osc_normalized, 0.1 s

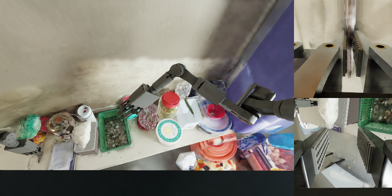R 381 113 354, -19 68 -71, 19 -68 -71, 34. L 287 679 16, 2 1 -100, 20 -98 -1, 7. Base. Head 0 54. Camera 61 1 943, 58 0 -81, 0 -100 1

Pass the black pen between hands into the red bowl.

[0.000, 0.000, 0.000, 0.000, 0.000, 0.000, 0.11, 0.008, -0.003, 0.004, 0.002, -0.004, -0.001, 1.00, 0.000, 0.000, 0.000, 0.000, 0.000]
